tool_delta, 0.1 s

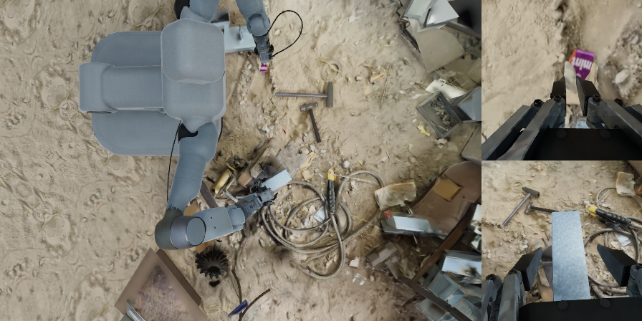R 108 1639 -173, 55 77 33, 51 0 -86, 75. L 99 1957 419, 17 93 -33, -98 12 -15, 14. Camera 2022, -2 100 -4, 100 2 0

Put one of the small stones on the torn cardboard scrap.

R500500500500500500501 L476500491508499482486
